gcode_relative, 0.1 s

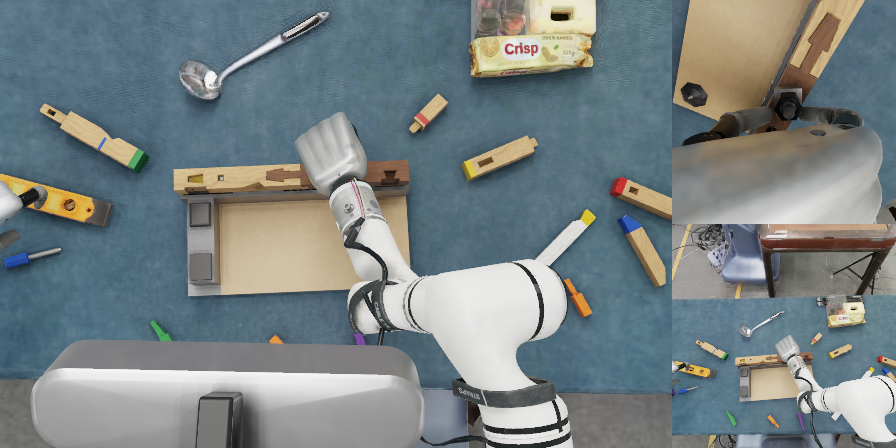R 463 -32 120, -2 -1 -100, 87 49 -2, 28, tips 4 98 117, -9 124 147, -17 78 93, -35 75 87, -51 83 81. L 373 368 213, -1 -28 -96, 75 -64 18, 40, tips -1 87 124, 19 122 151, 18 80 75, 34 84 73, 51 87 68. Camera 226 -42 1136, 15 0 -99, 0 -100 0

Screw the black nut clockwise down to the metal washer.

T1 G91 G1 X-0.3 Y3.8 Z2.5 A0.4 B-0.1 C-0.2 S48.6
T1 M100 (thumb) -0.5 -1.4 2.9
T1 M100 (index) 0.1 4.2 0.9
T2 G91 G1 X0.0 Y0.0 Z0.0 A0.0 B0.0 C0.0 S42.5
